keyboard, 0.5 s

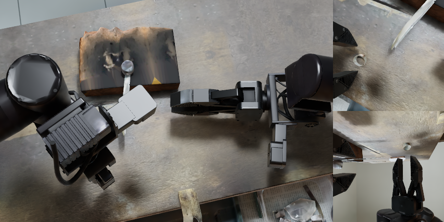R 20 891 272, -100 7 1, -7 -100 4, 28. L -136 916 151, -6 100 -3, 63 1 -78, 46. Camera 971, 0 96 28, 100 0 0

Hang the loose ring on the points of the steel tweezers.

L> d1 f35 e1
